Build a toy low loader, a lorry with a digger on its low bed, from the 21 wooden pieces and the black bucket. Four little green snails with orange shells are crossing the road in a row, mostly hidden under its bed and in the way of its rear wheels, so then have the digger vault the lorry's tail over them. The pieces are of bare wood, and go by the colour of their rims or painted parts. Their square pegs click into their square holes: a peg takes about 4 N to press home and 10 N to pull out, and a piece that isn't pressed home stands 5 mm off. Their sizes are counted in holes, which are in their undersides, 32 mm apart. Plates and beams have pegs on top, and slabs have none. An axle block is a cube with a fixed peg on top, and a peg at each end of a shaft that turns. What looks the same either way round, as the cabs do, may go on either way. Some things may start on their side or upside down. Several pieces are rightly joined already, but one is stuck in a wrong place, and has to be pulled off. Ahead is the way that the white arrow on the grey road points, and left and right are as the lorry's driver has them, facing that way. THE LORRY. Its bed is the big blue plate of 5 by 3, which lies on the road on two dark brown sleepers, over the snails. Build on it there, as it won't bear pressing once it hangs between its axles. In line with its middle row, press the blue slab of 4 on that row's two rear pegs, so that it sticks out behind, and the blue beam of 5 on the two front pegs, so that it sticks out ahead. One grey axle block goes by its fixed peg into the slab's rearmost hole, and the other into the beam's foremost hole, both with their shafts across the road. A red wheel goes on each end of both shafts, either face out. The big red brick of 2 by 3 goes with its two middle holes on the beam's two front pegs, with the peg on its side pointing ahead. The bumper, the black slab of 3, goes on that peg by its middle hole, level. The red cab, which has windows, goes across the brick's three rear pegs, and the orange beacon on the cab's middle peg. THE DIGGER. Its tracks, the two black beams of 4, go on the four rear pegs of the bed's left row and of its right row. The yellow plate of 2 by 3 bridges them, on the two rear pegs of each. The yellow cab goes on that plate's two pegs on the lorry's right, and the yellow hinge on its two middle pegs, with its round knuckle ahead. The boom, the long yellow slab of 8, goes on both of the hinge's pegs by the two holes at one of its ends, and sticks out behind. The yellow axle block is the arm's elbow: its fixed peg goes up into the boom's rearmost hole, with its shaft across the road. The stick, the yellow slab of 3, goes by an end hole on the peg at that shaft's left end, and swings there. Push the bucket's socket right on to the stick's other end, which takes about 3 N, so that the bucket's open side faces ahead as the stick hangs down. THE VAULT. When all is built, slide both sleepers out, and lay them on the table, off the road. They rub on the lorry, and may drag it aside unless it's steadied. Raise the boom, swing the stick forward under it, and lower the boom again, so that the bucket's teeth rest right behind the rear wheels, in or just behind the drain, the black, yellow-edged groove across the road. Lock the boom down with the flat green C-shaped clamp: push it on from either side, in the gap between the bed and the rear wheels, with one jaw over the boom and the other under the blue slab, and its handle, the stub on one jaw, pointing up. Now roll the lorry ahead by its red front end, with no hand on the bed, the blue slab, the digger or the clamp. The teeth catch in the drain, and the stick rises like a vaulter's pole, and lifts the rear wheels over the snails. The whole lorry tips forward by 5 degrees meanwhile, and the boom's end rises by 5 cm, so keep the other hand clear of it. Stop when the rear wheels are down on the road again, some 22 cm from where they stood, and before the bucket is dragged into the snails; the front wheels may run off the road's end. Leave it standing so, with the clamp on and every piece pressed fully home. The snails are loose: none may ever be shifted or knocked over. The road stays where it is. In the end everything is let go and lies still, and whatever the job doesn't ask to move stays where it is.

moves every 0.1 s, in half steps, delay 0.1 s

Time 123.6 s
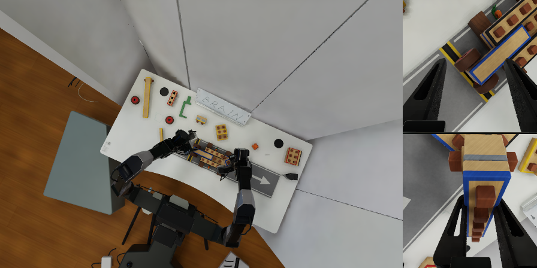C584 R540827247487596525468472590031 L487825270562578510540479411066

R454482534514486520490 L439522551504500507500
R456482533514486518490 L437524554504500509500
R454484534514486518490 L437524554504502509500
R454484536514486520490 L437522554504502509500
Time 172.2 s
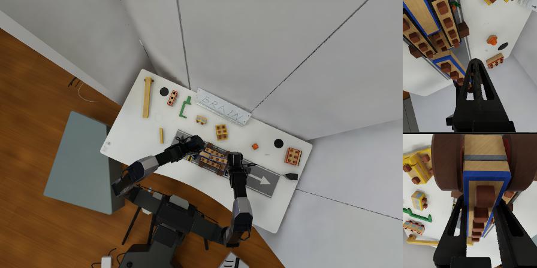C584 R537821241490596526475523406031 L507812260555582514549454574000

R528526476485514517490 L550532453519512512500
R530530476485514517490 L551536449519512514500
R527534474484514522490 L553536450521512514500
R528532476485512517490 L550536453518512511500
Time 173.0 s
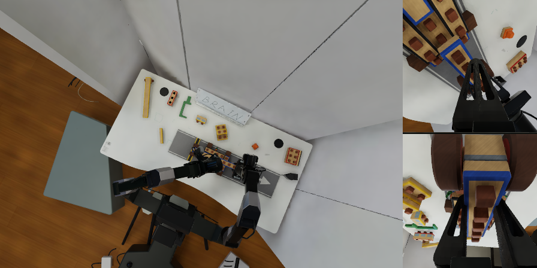C584 R545832234474595516460504408031 L523819246547583529564445554000

R507524494 L520536480507506507500
R505516495 L510536488505502505500
R504510497 L507532493
R502510498 L505526493501502504500
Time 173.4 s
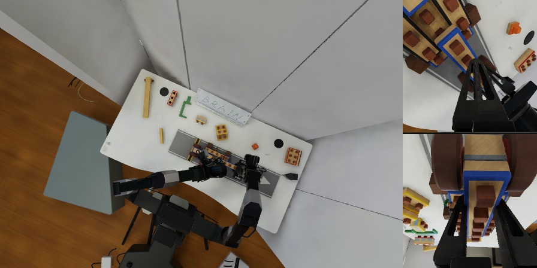C584 R546835234472595515459502409031 L526823244546583531566444550000

R504508497 L505524493
R504508497 L505524495502502502500
R504508497 L505522495
R502508498 L501518494
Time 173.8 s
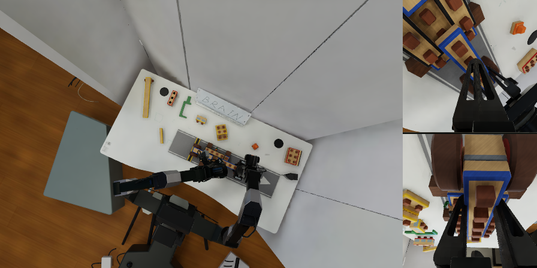C584 R546836234472595515459502409031 L527827243546583531567444549000

R502506498 L499510496
R502504498 L500506498
L500504500
R502504498 L500504500
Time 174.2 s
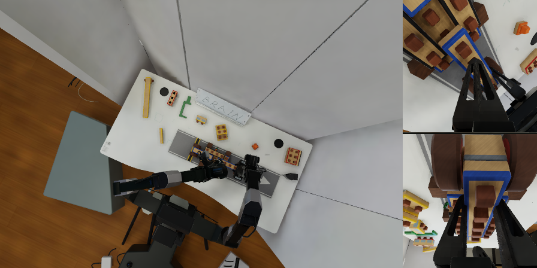C584 R546836234472595515459502409031 L527828242546583531568445549000

L500504500
hold
hold
L500504500
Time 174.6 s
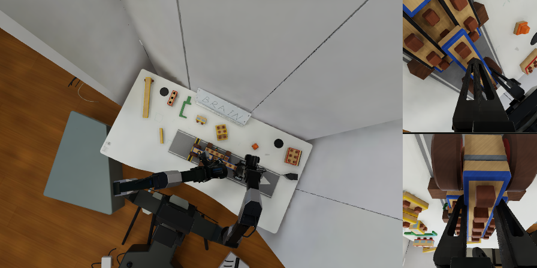C584 R546837233472595514459502409031 L527828243546583531568445549000

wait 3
R502506500 L500504500
R502514498496500503490 L500506500
R502514498 L500508500
R500510498 L500510500
R500506498 L498510500
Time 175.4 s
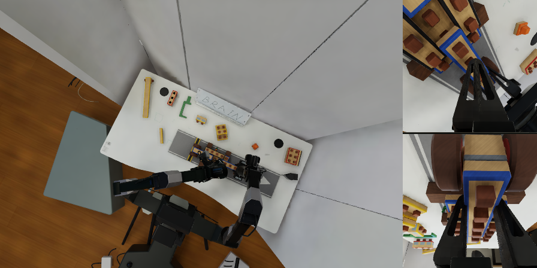C584 R547839233471595513459500409031 L527829242546583531567444549000

L498512500
R500502500 L498510500
R500504500 L500508502
R498506500 L500508502
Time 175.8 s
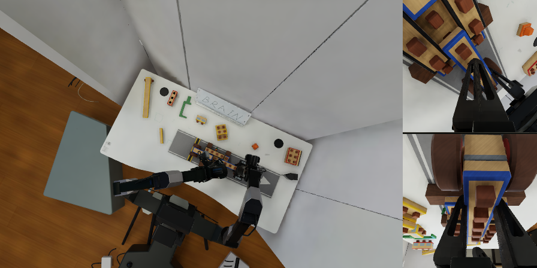C584 R547840233471595513459500409031 L527830242546583531568445549000

R498506500 L498510500
R498506500 L498512500500502500500
R498504500 L500510500
R498506500 L498510500
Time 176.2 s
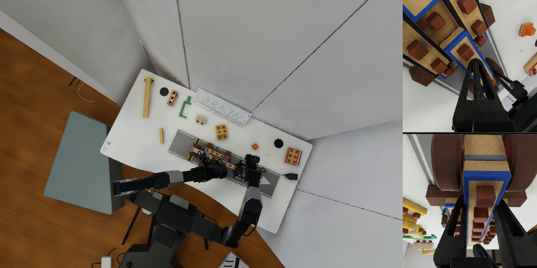C584 R547840233471595513459500409031 L527833242546583531568444548000

R498506500 L498508500
R498508500 L498508502
R498510500 L500506502
R498510500 L489532498499502506500
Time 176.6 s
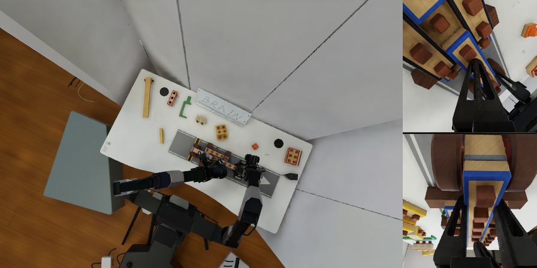C584 R547842233471595513459500409031 L527834242546583531568444548000

R498508500 L476558495497502513500
R500506500 L472566493495502515500
R498506500 L459584488491502526500
R498506500 L443606483489502535500
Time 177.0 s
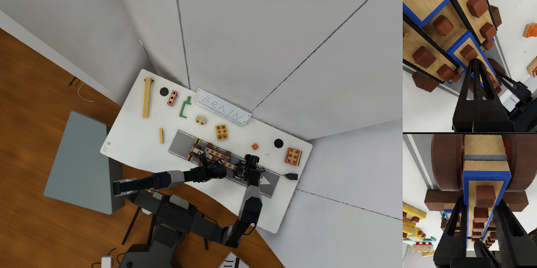C584 R547843233471595513459500409031 L527836242547583531568444547000

R498504500 L444600485491502535500
L446594484492502532500
L446592486492502532500
L463568489495502524500
L476546493497502515500
L480540494498502513500
L487526497500500508500
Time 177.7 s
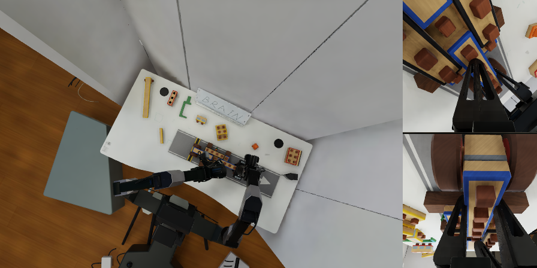C584 R546843233471595513459500409031 L527837242546583531568444547000

L493514497499500504500
L498506500500500500500
L502500502500500498500
L504496501500500498500
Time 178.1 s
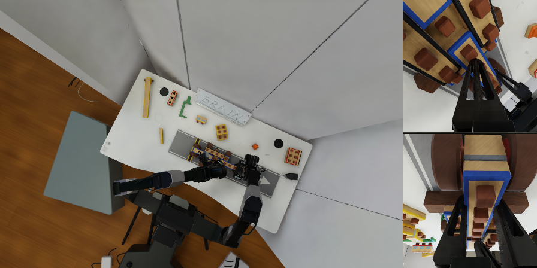C584 R546843233471595513459500409031 L527837242547583531568444547000

L502492502
L502486502
L500484500
L500482500
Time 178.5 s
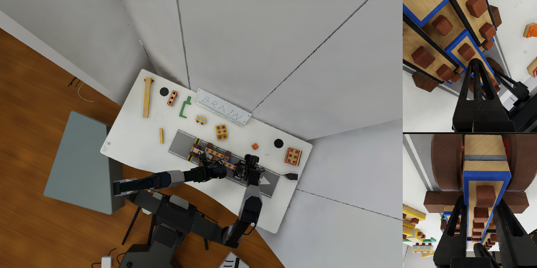C584 R546843233471595513459500409031 L527835242547583531568444547000

L500482500
L500484502
L500488502
L500494500
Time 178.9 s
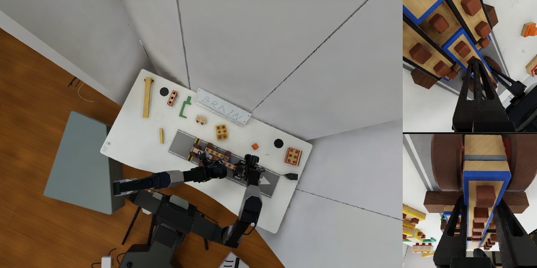C584 R546843233471595513459500409031 L527834242546583531568444547000

L500496500
L500496500
L500496500
L500496500
L500496500
L500496500
L500496500
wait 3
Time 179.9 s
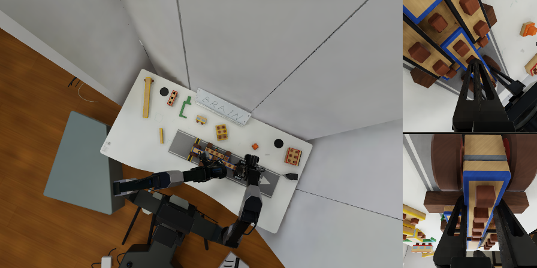C584 R546843233471595513459500409031 L527833242547583531568444547000

hold
R500500500502500500514 L489476508
R500500500500500500509 L481454516500502502500
R504478499500500500507 L462458532501506504540
R507456494 L448476547501506506540
R509442496 L437496554500506508536
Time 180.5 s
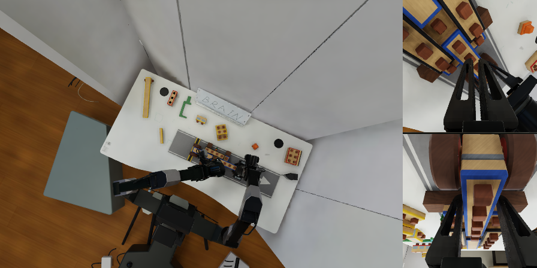C584 R546841232470595512459499409040 L521828246545585529572447544029

R508448509507490494500 L437500552500506508517
R501460516508482490500 L435500550502506508505
R495470517506478491500 L437498550502506508500
R489478518506476491538 L437498550500506508500
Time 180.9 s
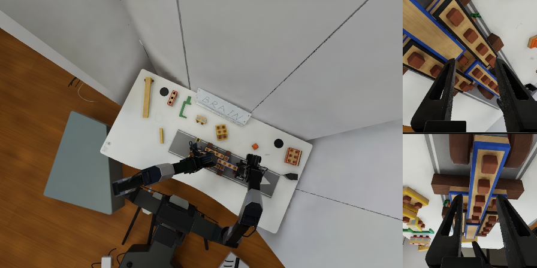C584 R547833235474595514468505406040 L509830254540588526579452539046

R492488522506476491538 L437500552500504508500
R492494520506476491526 L437502552502504508500
R492496520506476491507 L435502550502506508500
R491496518504476491500 L434502548500506508500
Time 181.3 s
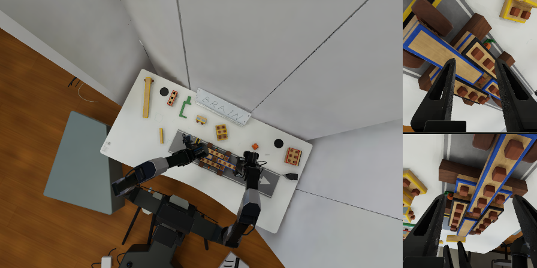C584 R546830239478596516484512402078 L497831263536590524584457534046

R489496518504476491500 L435502550500506508500
R492498520504476491500 L435504550500506510500
R490500520506476491500 L433506550500506510500
R492500520506476491500 L436506548500504508500
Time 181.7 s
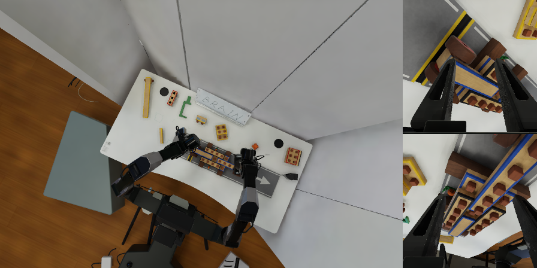C584 R545829243482597517501517401078 L486831272532592521588462529046

R490500520506476491500 L434506548500504508500
R492500520506476491500 L434506546500506510500
R491502518504476491500 L434506546500506510500
R492502520504478491500 L434506546500506510500
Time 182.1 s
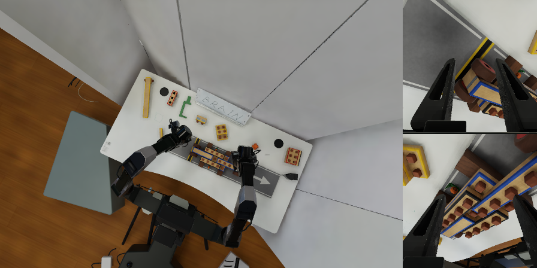C584 R543829247485597519518522404078 L474832280528594520592468523046

R490502520506476491500 L434508548498506511500
R490502520506476491500 L434508548498506509500
R492502520506476489500 L437508550500506508500
R492502522506476489500 L434508548500506510500
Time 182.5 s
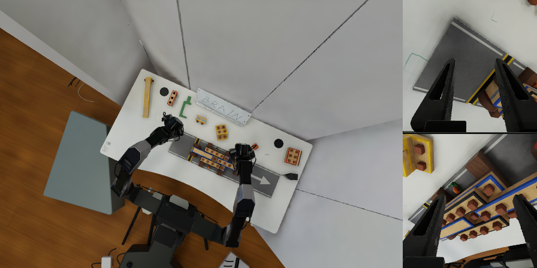C584 R542829252489597522534525409078 L462833289523596518595474517046

R490504520504476491500 L436508546500504510500
R492504520504478491500 L436510548498504509500
R492506520506476491500 L436512548498506509500
R491506518506476491500 L437512550500506510500
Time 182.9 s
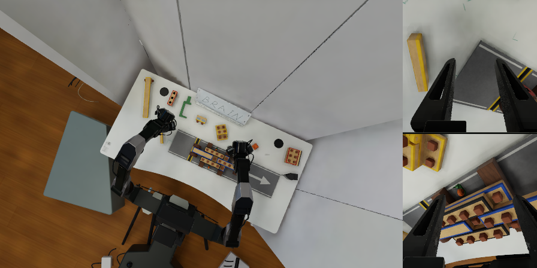C584 R540829256492596525550526418078 L450833297519597516597479511046

R492504520506476491500 L436514548498506511500
R490502520506476489500 L434514548498506511500
R490504520506478489500 L434514548498506511500
R490504520504476491500 L434514546498506511500
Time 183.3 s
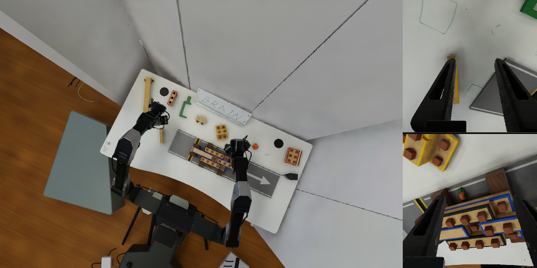C584 R539829261494595530566526430078 L437835306513598515599487504046

R492504520504476491500 L434514546498506511500
R492506520506478491500 L436516546500504510500
R490508520506476489500 L434516548500504510500
R490506522506474489500 L434516546498506511500
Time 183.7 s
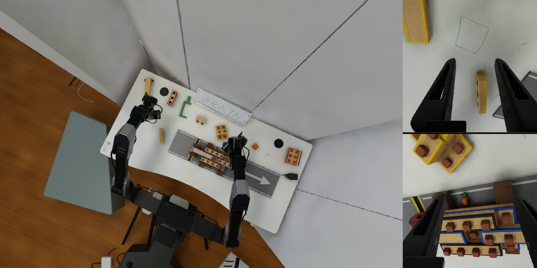C584 R537829265496594533577524441078 L427835314508599515600492499046

R492506520504478491500 L441514541498504509500
R490508522506474491500 L441518541498504509500
R489508525507470486500 L437520543498508511500
R491506518504480491500 L454518534497504507500
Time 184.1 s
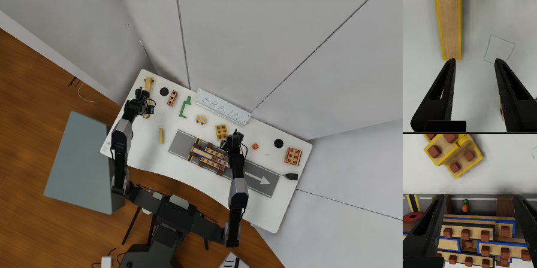C584 R536830270497593538589520458078 L415836323503599515600498493046

R490508520504478491500 L470540522
R491510526508470488500 L481558516499502504500
R486514529509466486500 L487548509
R486516529509466486500 L491528498
